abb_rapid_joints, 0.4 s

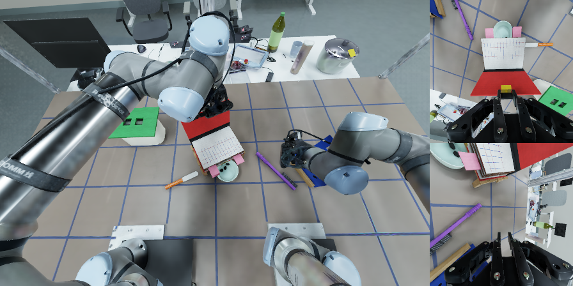R joints 68 -98 118 30 73 72, 449 -326 210, 67 3 -74, 74 3 67, 21. L joints -117 -106 -75 -80 101 131, 545 11 344, 22 10 -97, -41 91 0, 31. Camera 181 -34 810, 42 3 -91, -2 -100 -5
T_ROB_R: MoveAbsJ [68.1,-97.9,117.7,29.7,72.7,71.9], vmax, fine, tool0;
T_ROB_R: g_MoveTo 21.4;
T_ROB_L: MoveAbsJ [-116.8,-106.3,-75.2,-80.1,101.1,130.6], vmax, fine, tool0;
T_ROB_L: g_MoveTo 30.5;

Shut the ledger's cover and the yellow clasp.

T_ROB_R: g_MoveTo 21.5;
T_ROB_L: MoveAbsJ [-119.4,-104.1,-78.9,-79.2,101.4,128.0], vmax, fine, tool0;
T_ROB_L: g_MoveTo 0.5;
